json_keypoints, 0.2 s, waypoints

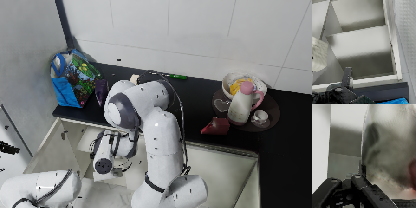R 384 130 -92, 67 23 -70, -29 96 4, 56. L 206 451 166, 44 -17 -88, 34 94 -1, 88. Camera -384 -193 1058, 70 5 -71, 6 -100 0
{"right": {"points": [303.5, 102.2, -8.0, 395.5, 93.5, -93.4, 373.5, 166.4, -90.7]}, "left": {"points": [152.9, 471.0, 271.9, 224.2, 501.8, 165.7, 187.6, 400.4, 166.4]}}

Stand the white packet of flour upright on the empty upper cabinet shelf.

{"right": {"points": [309.4, 122.1, -33.9, 396.8, 133.1, -117.4, 385.9, 168.3, -116.0]}, "left": {"points": [152.8, 471.0, 271.9, 224.0, 501.9, 165.7, 187.5, 400.5, 166.3]}}
